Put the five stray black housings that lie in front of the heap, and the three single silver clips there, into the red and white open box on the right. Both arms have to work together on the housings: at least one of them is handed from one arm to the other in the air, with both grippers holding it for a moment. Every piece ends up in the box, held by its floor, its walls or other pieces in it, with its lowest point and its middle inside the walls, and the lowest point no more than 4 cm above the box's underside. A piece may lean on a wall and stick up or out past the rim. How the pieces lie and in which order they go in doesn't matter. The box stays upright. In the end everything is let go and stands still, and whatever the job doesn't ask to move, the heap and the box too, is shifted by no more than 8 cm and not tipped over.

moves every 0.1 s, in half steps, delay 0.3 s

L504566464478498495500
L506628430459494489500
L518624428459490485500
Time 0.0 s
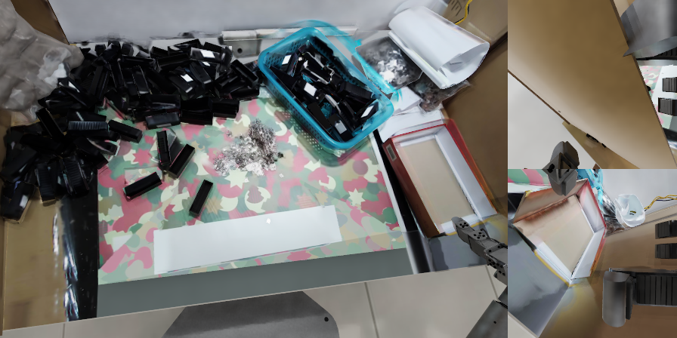C568 R631632287492565575417538458124e660623187 L413588247490538592596528499129e368584186

L529602437466486482500e529546423
L538586450472486481500e524530418
L541576456476484479500
L548560471484480478500
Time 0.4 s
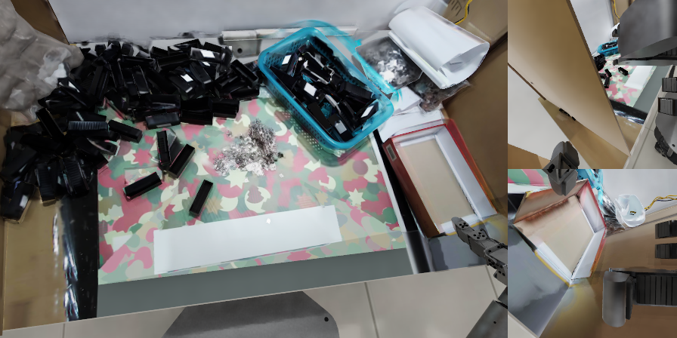C568 R631632287492565575417538458124e660623187 L416610234490561579598520497129e374596177

L552550482490478479500e538524430
L555542496494474479460e538518434
L554538504492470479460
L550530518497472477464
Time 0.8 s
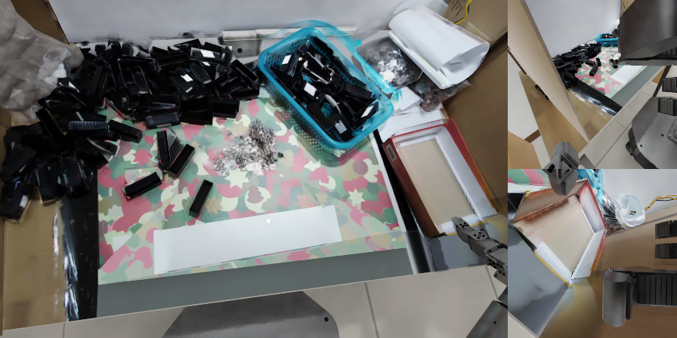C568 R631632287492565575417538458124e660623187 L427625226492573568600504508129e382603162

L549522528499474476461
L548516536501472476509
L547514544503470478500
L543510549505468478500
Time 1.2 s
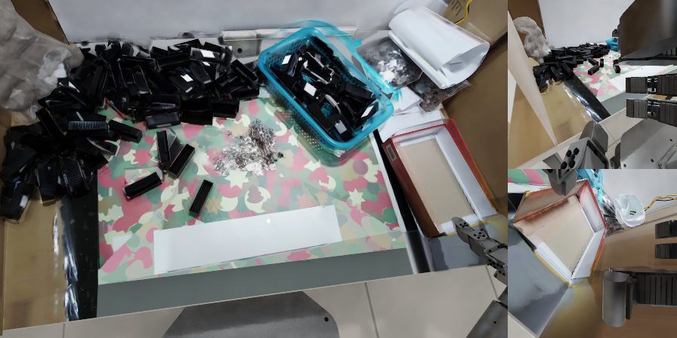C568 R631632287492565575417538458124e660623187 L439632228492577563595488527042e392609151

L538508555506466481500
L532506556504466482500
L530504558502466484500
L527504560500466486500
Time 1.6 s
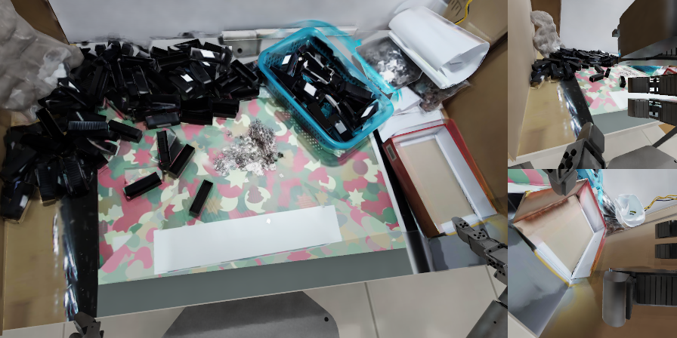C568 R631632287492565575417538458124e660623187 L449635237491577563584471547046e407615147

L524504557500466484500
L520504557498466484500
L520506557496468481500
L517508564486472484500
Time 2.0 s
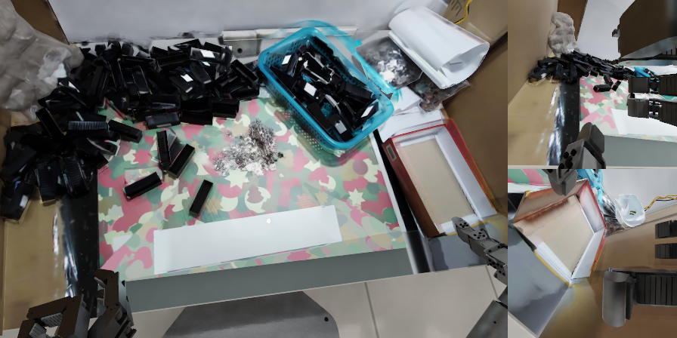C568 R631632287492565575417538458124e660623187 L457635250485577561566461565047e424620145

L514510574473476487500
L505506563469474488500
L501504546467470486500
L503504547471468489500
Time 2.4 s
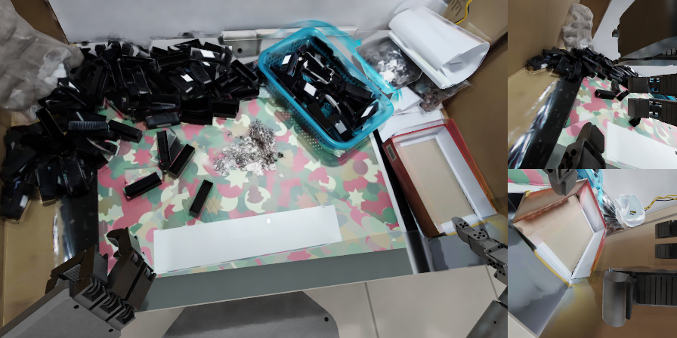C568 R631632287492565575417538458124e660623187 L462636263483585550545461580047e439622149

L506506549471468489500
L502508567473466489500
L499512580475462491500
L488518589479462492500
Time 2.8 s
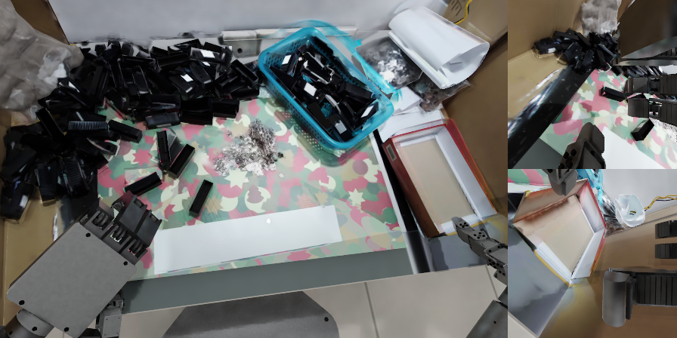C568 R631632287492565575417538458124e660623187 L464637274485596524522479595047e448623157

L479526596485464492500
L478530582489470493500
L480532566491476493500
L483536544493484495500
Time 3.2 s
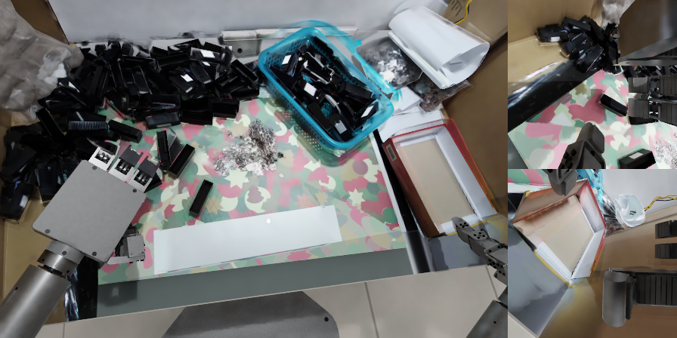C568 R631632287492565575417538458124e660623187 L464640291489599504495496600047e462622173

L487538527496492498500
L493524511
L496508502
L498504500
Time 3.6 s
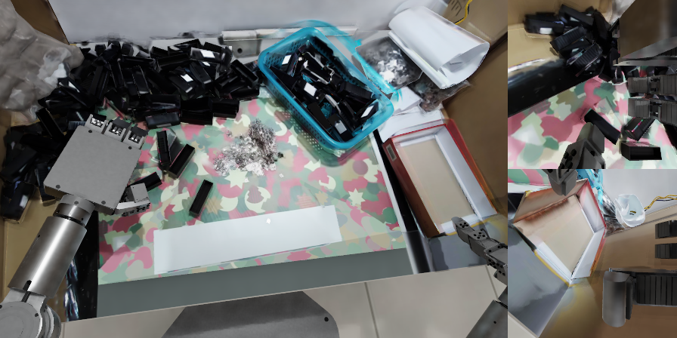C568 R631632287492565575417538458124e660623187 L460646304494600497480502598047e469619184

L498504498
L496504498
L496506500
L496506500
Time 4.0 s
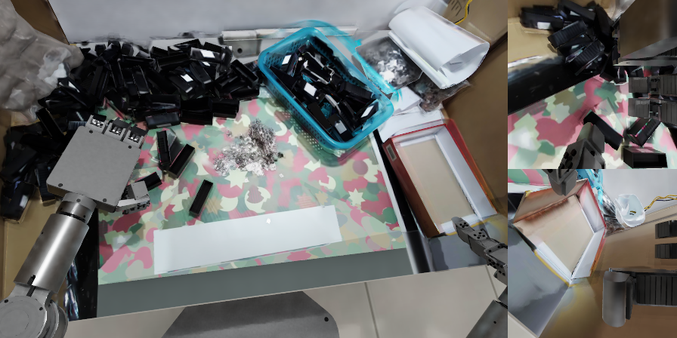C568 R631632287492565575417538458124e660623187 L460648305495600496479503598047e468619185

L496506498
L496504498
L498504498
L498506500
L496506500
L496504498
L496506498
L496506500
L496506500
L496506498
L498504498
L498504498
L496506498
L496506500
L496506500
L496506498
L496504498
L496504500
L498516496498496502500
L499526490498492502500
L499528488498492500500
L499528488498492500500
L499534494
Re491500487 L498540496
Re492500485 L496534498
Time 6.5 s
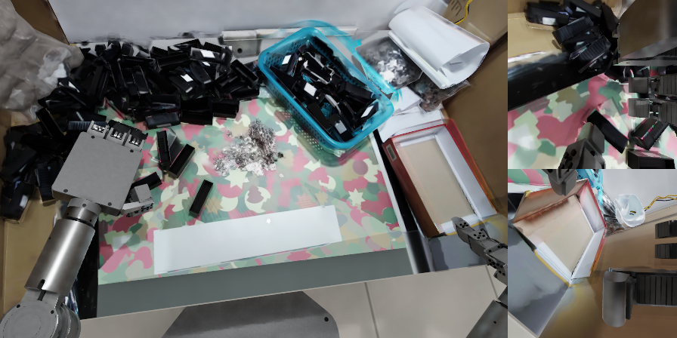C568 R631632287492565575417538458124e660623187 L460651304494600496475502597047e469619183

L496528498
L496522498
L496518498
R480498516496500498460 L496516498498498502470
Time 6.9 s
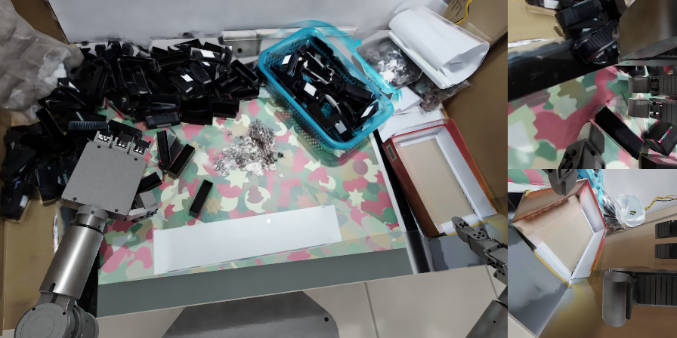C568 R632632287492565575417538458124e658623186 L460658303494600495474503596047e466620181

R460494532493498493460 L496514498498498500470
R438498547489494493474 L498512498500500500505
R423504556485494492471 L498514498
R412502562481490494508e438516529 L496512498
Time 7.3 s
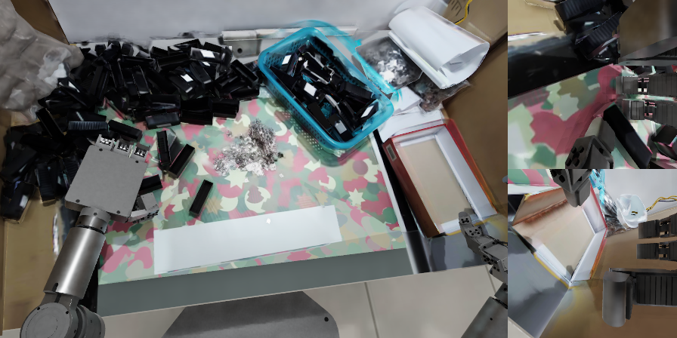C568 R629631289494567574418539457080e656624187 L460661304494600495473503596020e465620181

R408502566476486495500e438512531 L496510498
R404496563472480499500 L496508498
R403486559470476503500 L496508496
R408480548469472506500 L496502496
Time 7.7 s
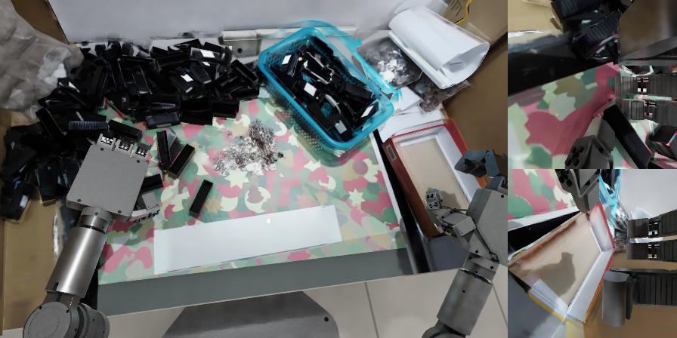C568 R612632301494577563424538447050e646627194 L461661304494600497474502597020e464621181

R411474540468470512500 L496496498
R412472528470468517500e472496547 L504476498
R413472518474466519500e483492556 L514454500500496500500
R407474503477466524500 L548452504502492500500
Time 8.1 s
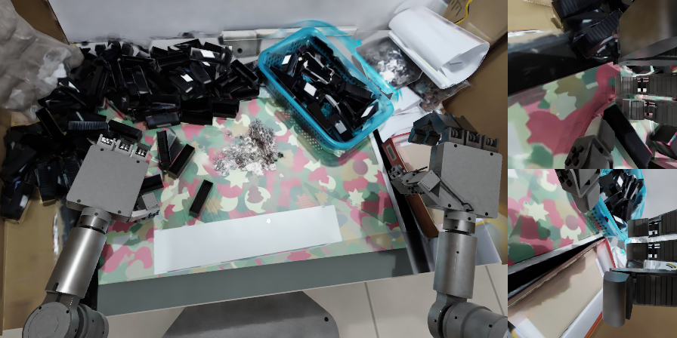C568 R592630313483590541436522427050e638628204 L460661304494600496474502596020e465620181

R402476495481466526500 L578458505504492496500
R398488478491468527500 L596466505512502487500
R393498466499472530500 L604472508514510482500
R398510458505478529500 L587472498511524477500
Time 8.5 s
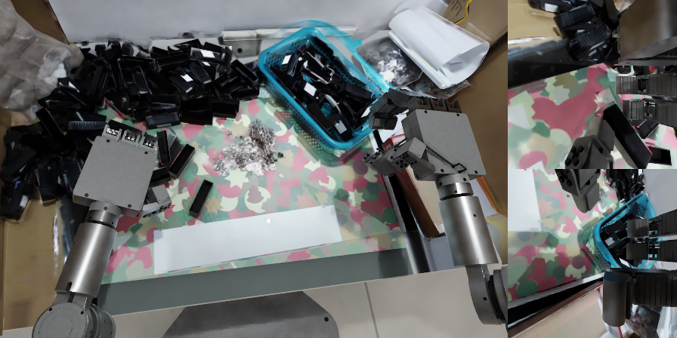C568 R572624316462591516455497411050e634626214 L468651305495600498471501596020e471617180

R403514453509480527500e473510451 L569464492511536473500
R414520456509484523500e464508446 L561468481504526484500e457518503
R426520463512490519500 L570468472492516485500e492502497
R437518473509494511500 L559474479493510493500
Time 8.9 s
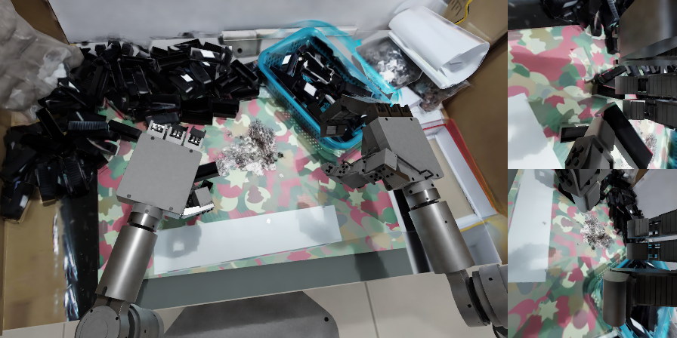C568 R550623308440580507475490404051e631626213 L489643305512599507484495599020e467619178

R448518482506496505500 L548480487496504496500
R471508491 L527492493
R494500499 L504502498
L496506500
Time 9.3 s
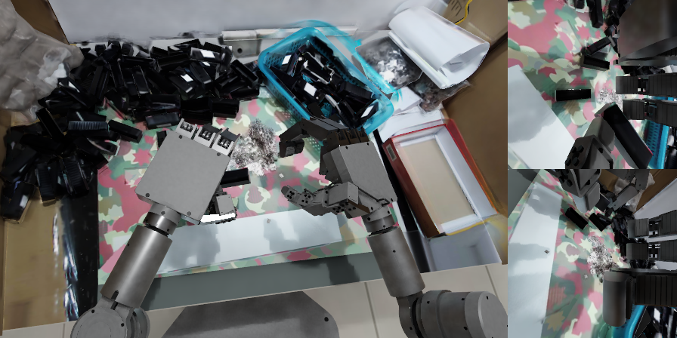C568 R534628301429570507484493402051e623627202 L503635300523597503495498600020e465620179

L496506500
L496506500
L496506500
L496506500
L498504500
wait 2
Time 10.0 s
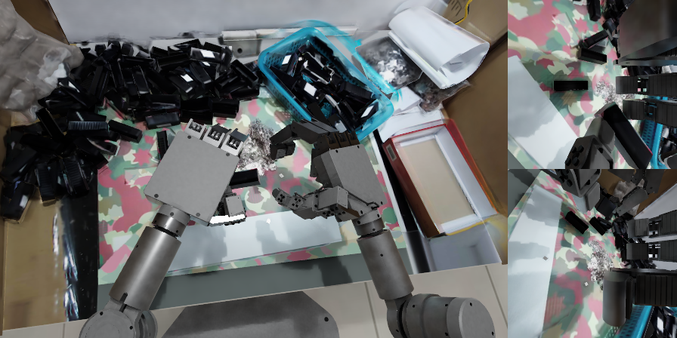C568 R531628300429570507485494401051e620627201 L506634300524597502496499600020e467619178

hold
R486508498504508502500
R472518499506516503500
R466518496504510498500
R464512496
R470510497
R478506497
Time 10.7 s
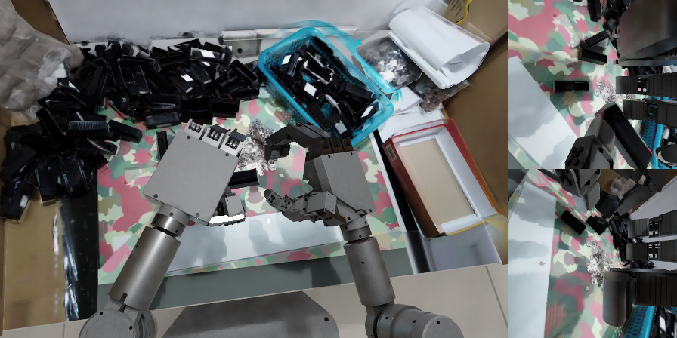C568 R528631300428569513478496402051e615626200 L506634300524597502496499600020e467619178

R486504500e481494492
R490502501e483494490
R496500502498500500466
R500500504500500500466
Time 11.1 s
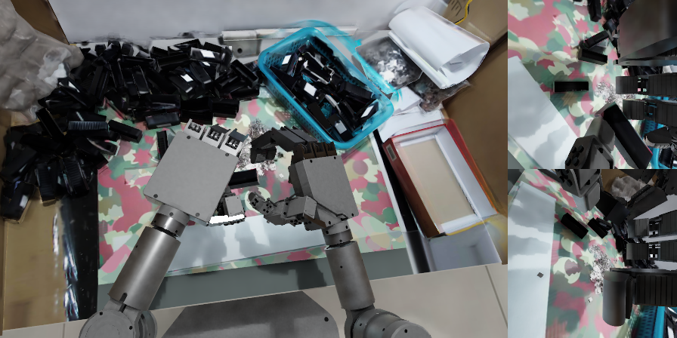C568 R522632300429569514478496403051e611624201 L506634300524597502496499600020e467619178

R498502504500500500505
R499500506
hold
hold
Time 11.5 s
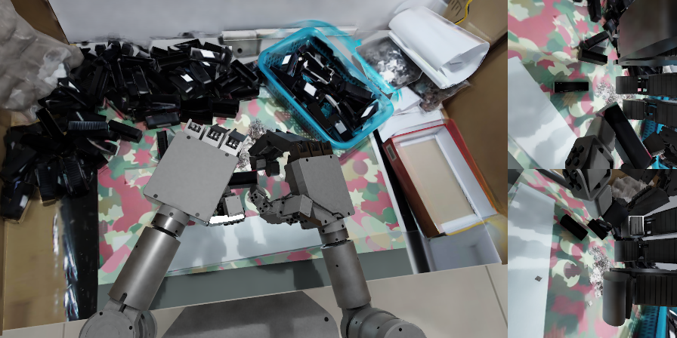C568 R521633300428569513478496403020e608624201 L505634300524597502495499600020e467619178

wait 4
L500500500500500500525
L500500500500500500525
L500500500500500500509
hold
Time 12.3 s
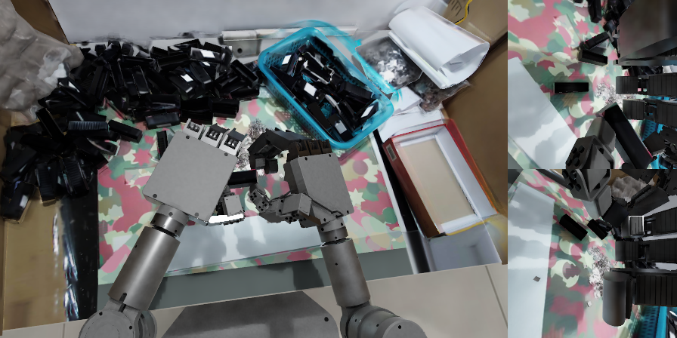C568 R521633300429569513478496403020e608624201 L505634300524597502495499600026e467619178

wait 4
R506498499 L494502499
R512496501 L488506499
R524492503 L476508497
R534490504 L468510496
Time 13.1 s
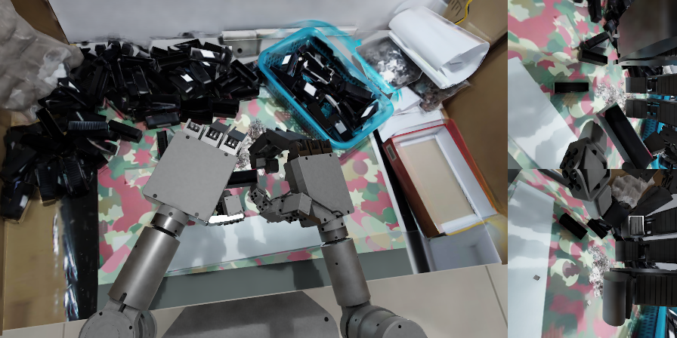C568 R521632301429569513478496403020e609624201 L505634300524597502495499600039e467619178

R550492506 L452510500498508500540
R564492507498502496500 L437508503494516499540
R585496512497504490500 L424494509484524502540
R601500514497504488500 L422482513475530505540
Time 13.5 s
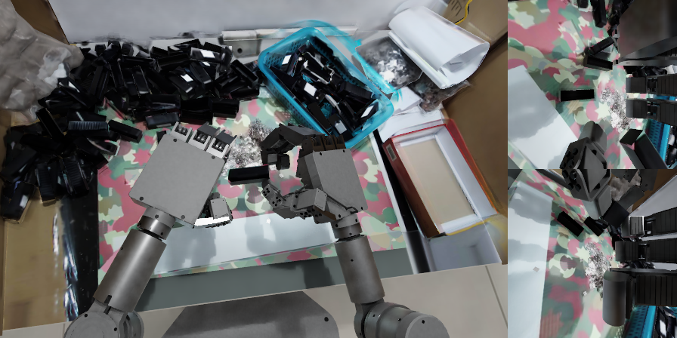C568 R527630302428569514477496403020e612625199 L499636299525597501497500600052e462620179

R613502511496508485500 L426470512472512517528
R620506510494510481500 L441460503467494524512
R618502508494510481500 L435462503469488527500
R618500504492512479500 L425464503473486527500
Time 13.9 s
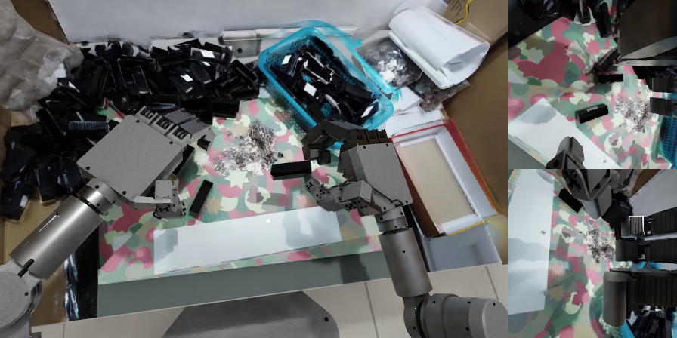C568 R551630305438577516472497404020e623627194 L482634300521595479512519597118e449622196

R620494506493514477500 L429474502477490524500
R620492506493518475500 L435478503482496518500
R621490516493524471500 L464486502491498507500
R618488526493526471500e541492543 L492494501
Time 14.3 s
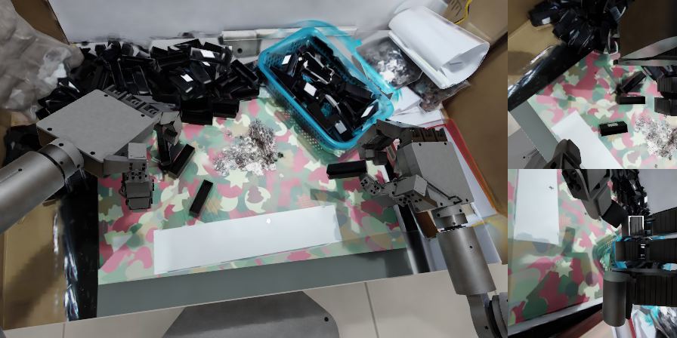C568 R574630306452586517464498407020e638627196 L470627300507592461500539592121e447617210

R610488537495530469500e522492553
R605490548496532465500
R591500549497530470500
R577506549499528474500
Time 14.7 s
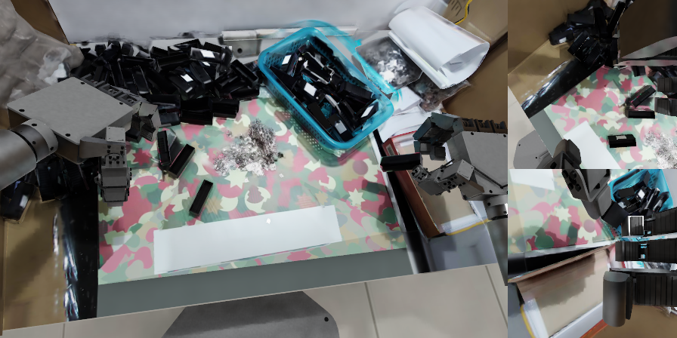C568 R601628311476595519447503415020e649626203 L463625301503590456496544590121e444614217

R552522536500520480500
R531536524499512488500
R515524510499506494500
R504506502
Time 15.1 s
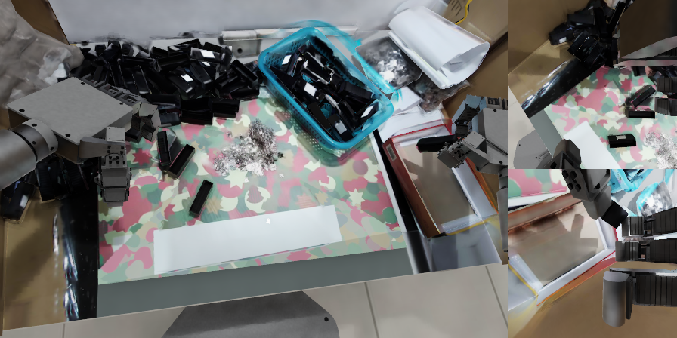C568 R619629321502598520432516428020e647625212 L463625301503590456496544589121e444614217

hold
hold
hold
R500522498
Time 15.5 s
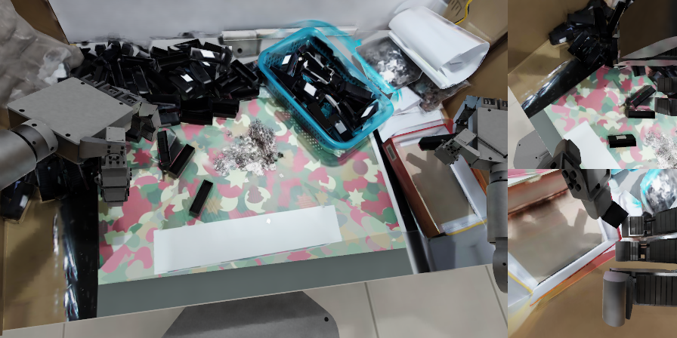C568 R622633323507598519430518431020e646625213 L463625301503590456496544589121e444614217

R502546498
R502550498
R500544500
R500534500
R502528500
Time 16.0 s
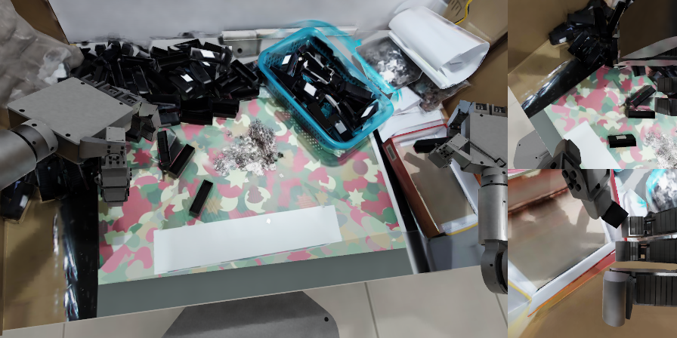C568 R622639323506598519430518431020e646626211 L463625301503590456496544589121e444614217

R502520500
R500514500
R500506500500500498519
R500502500500500498519
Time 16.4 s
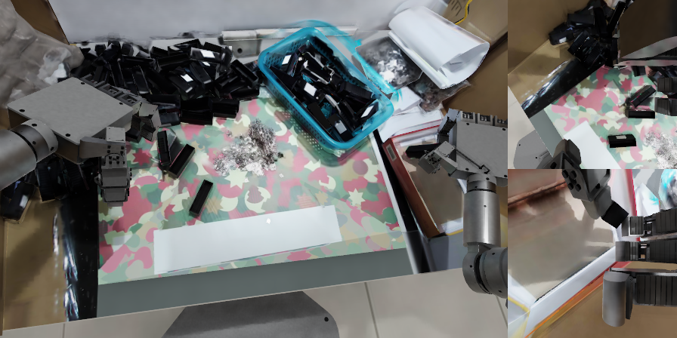C568 R622646323507598519430518431020e645626209 L463625301503590456496544589121e444614217

R500500500500500500507
hold
hold
hold
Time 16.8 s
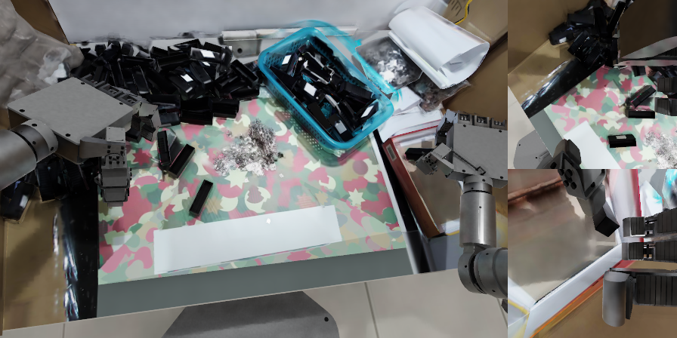C568 R623647323508598519430519431033e645626209 L463625301503590456496544589121e444614217

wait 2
R500492500
R500484500
R500466500
R500450500
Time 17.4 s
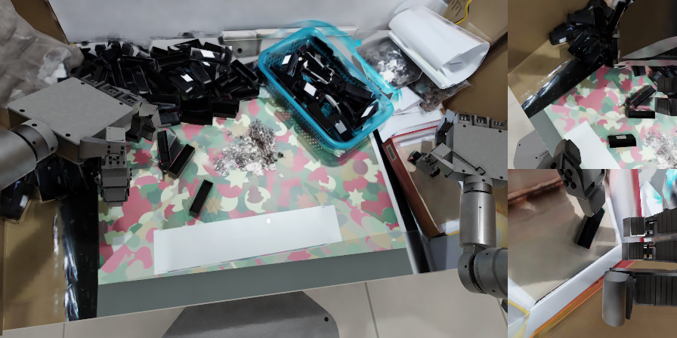C568 R623647323508598519430519431034e645626209 L463625301503590456496544589121e444614217

R498436500
R498428500
R474448479510480503513
R453470456518462504513e576492450
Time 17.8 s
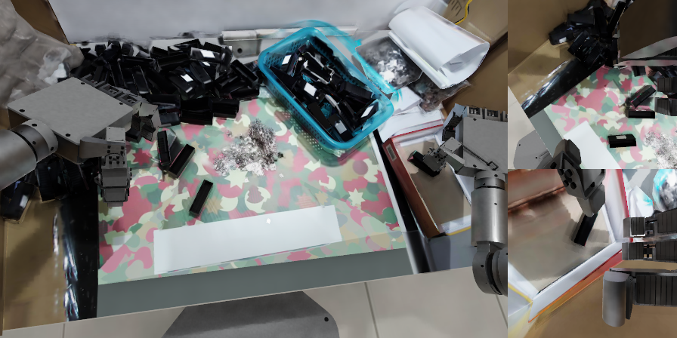C568 R622639323508598519430519431034e646626210 L463625301503590456496544589121e444614217

R446498445520458498505e580486435
R442516443521456496500
R438526441521456494500
R434528440523456493500
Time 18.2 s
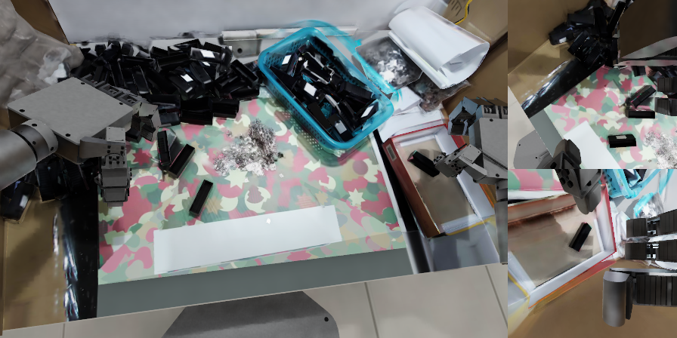C568 R615629317501596529443524422045e654624205 L463625301503590456496544589121e444614217

R428528439523456489500
R425528439524458487500
R413526438526462483500
R403522436527464477500
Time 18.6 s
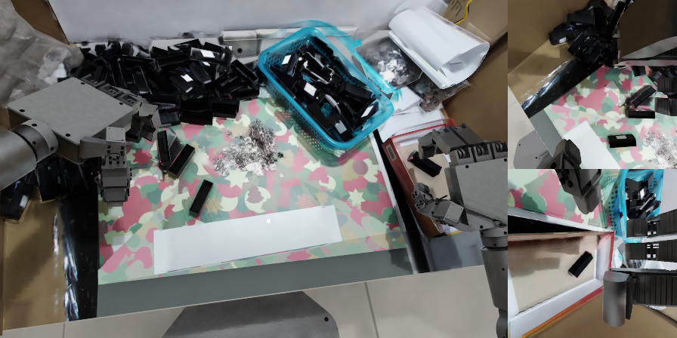C568 R600633304489589544472539413045e665621193 L463625301503590456496544589121e444614217

R394516443525470473500
R389512451524478471500
R382506462518480470500e429530488
R376500472516482468500e414532478
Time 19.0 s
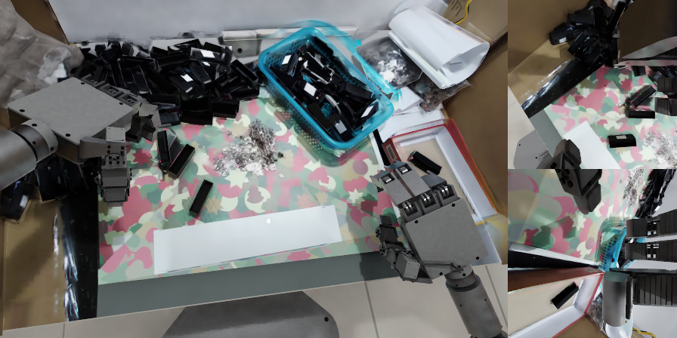C568 R580639290488582556504557418046e668620196 L463625301503590456496544589121e444614217

R377498488512480465500
R373498497506476464500
R376496508502472464500
R376494514498468466500
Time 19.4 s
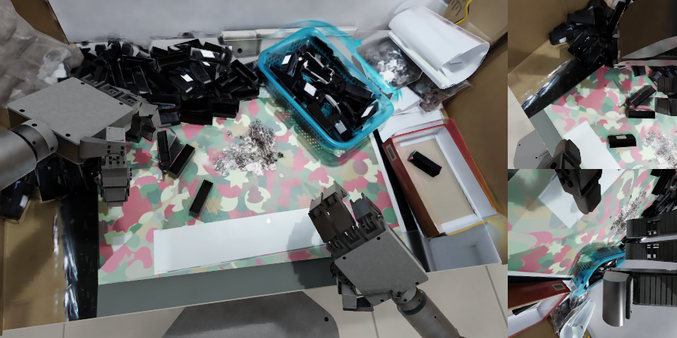C568 R554641283499575566532563429046e653625196 L463625301503590456496544589121e444614217

R383496523494464469500
R388496527492464469500
R396496532494464469500
R397498534493460471500e440452652
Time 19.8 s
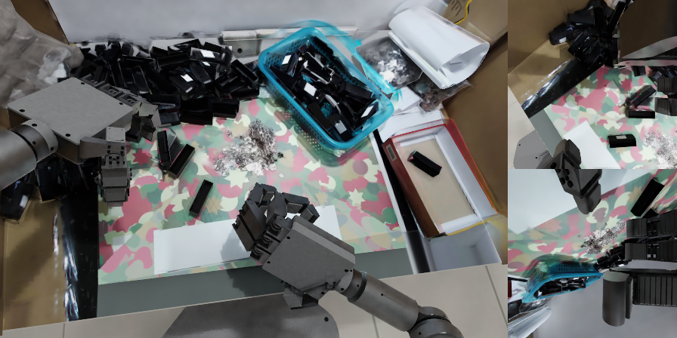C568 R527641285504574568563551441046e628627198 L463625301503590456496544589121e444614217

R409498536495464475500e454434656
R420504531495468477500
R441514523494476483500
R458516517495482489500
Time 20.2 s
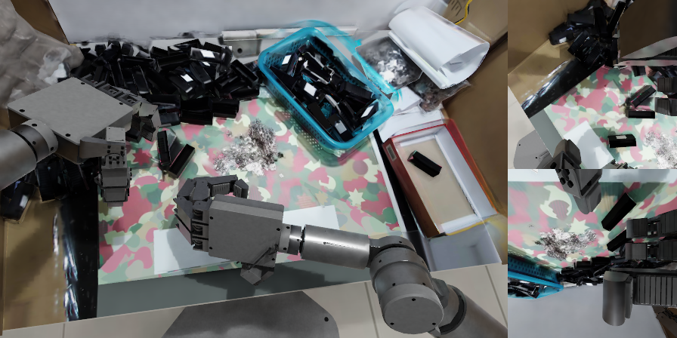C568 R505642291503577564587530461046e610619223 L463625301503590456496544589121e444614217

R479512508497492494500
R494498499
hold
hold
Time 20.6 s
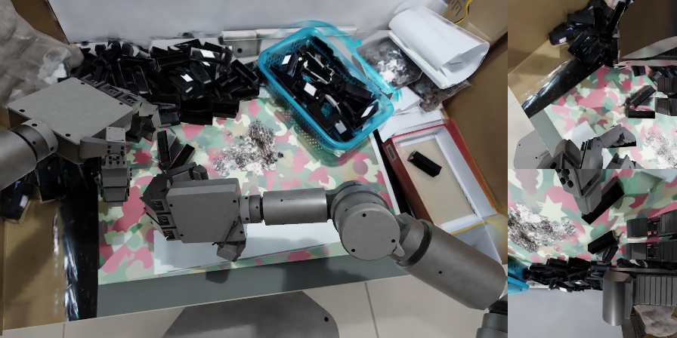C568 R493646296502579562595518475046e602605242 L463625301503590456496544589121e444614217

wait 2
R502510498
R503520494500498500500
R501522490
R501522490
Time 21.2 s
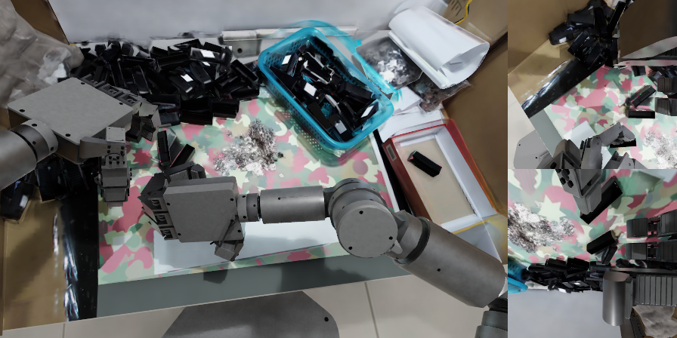C568 R493646296502579562595517475046e601604243 L463625301503590456496544589121e444614217

R501528494
R500534498
R500530498e497490510
R500524498e499490512
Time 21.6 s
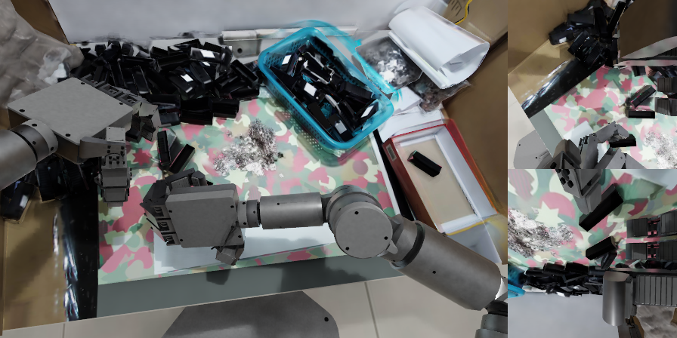C568 R493650294501578562595518476046e601605242 L463625301503590456496544589122e444614217

R500516500
R500510500
R500510500498500500468
R500510500498498500468
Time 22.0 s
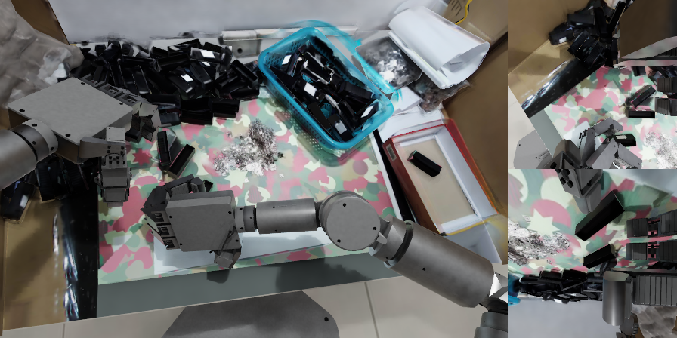C568 R493656294501579562595518476046e600604242 L463625301503590456496544589122e444614217

R500508498
R498508498
R498506500
R500504500
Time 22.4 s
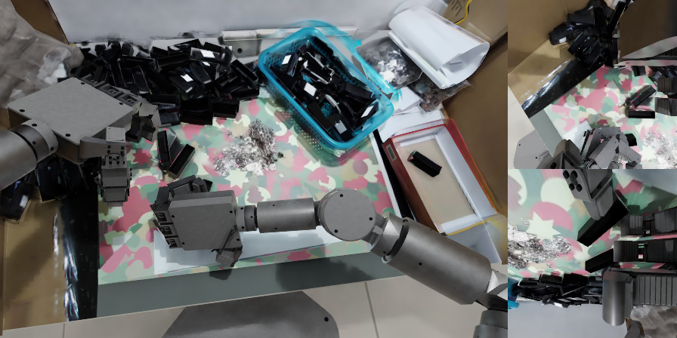C568 R493658294501579562596518477017e599603243 L463625301503590456496544589122e444614217

hold
hold
R500494498
R500488498
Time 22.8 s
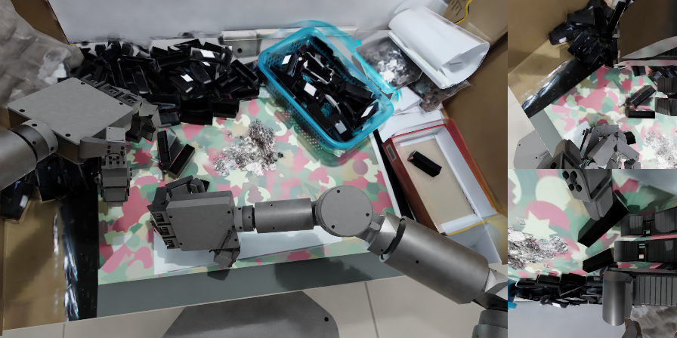C568 R492658294500579561596518477017e598602243 L463625301503590456496544589122e444614217

R500478500e522504515
R500468502e526502519
R510458497498496504500
R519450490495490507500
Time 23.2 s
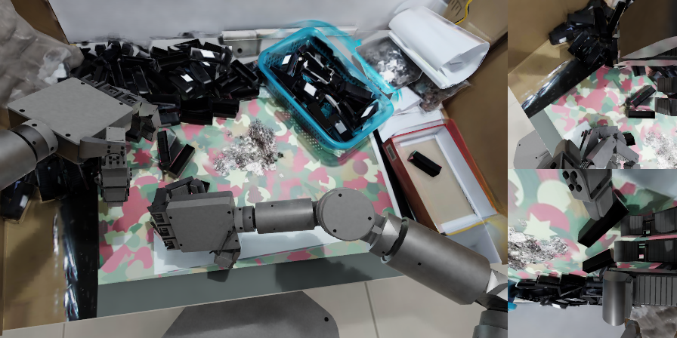C568 R492657293500580560596517477017e599602243 L463625301503590456496544589122e444614217

R548472465490476513500
R571490442486464518500
R583502427490468519500
R586506415496474520500
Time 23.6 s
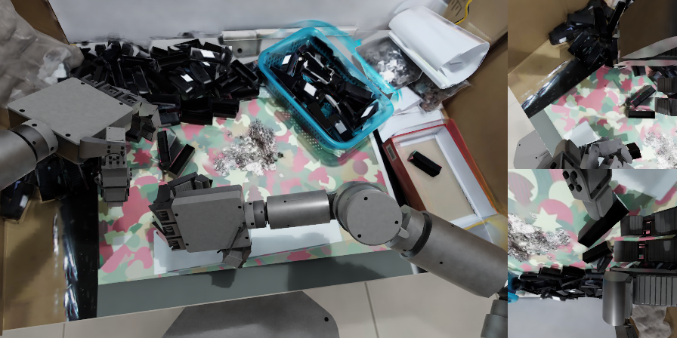C568 R496648291492581558596522483017e607605246 L463625301503590456496544589122e444614217

R581502409504480515500 L547512477496512504500
R579500404509484511500 L594526454489522505500
R574500402511488505500 L607528448489526505500
R570504399514492502500 L606526450489526505500
